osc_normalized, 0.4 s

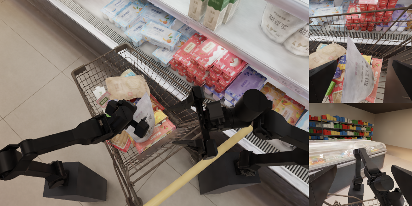R 43 -60 670, -7 100 2, 100 7 5, 85. L 217 55 366, 62 -49 -62, -64 -77 -3, 86. Camera -151 3 1206, 44 -3 -90, -6 -100 0

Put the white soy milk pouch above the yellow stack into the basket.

[0.000, 0.000, 0.000, 0.000, 0.000, 0.000, -0.99, -0.003, -0.002, 0.008, -0.002, -0.001, 0.001, -0.99]
